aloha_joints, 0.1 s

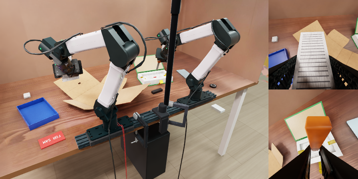R joints 14 63 38 -22 18 39, 312 -228 146, 70 -15 -69, -43 -87 -25, 19. L joints 34 66 50 -40 38 37, 287 330 189, 71 -25 -65, -25 -96 9, 77. Camera -592 453 565, 76 -42 -49, -48 -88 0
[0.601, 1.149, 0.870, -0.700, 0.655, 0.643, 0.87, 0.247, 1.097, 0.668, -0.384, 0.319, 0.673, 0.21]

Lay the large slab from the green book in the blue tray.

[0.685, 1.209, 0.891, -0.669, 0.622, 0.655, 0.40, 0.293, 1.061, 0.599, -0.325, 0.398, 0.571, 0.00]
